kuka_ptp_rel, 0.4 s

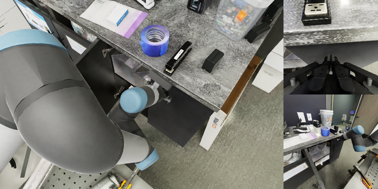R joints -199 -39 112 -205 -80 -11, 697 -51 -77, 67 -4 -75, -7 -100 -1, 1. Camera 319 -217 713, 35 26 -90, 60 -80 0

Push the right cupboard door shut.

PTP_REL {A1 -0.24, A2 -4.06, A3 2.42, A4 3.50, A5 -0.23, A6 -0.62}
GRIP(26.4)
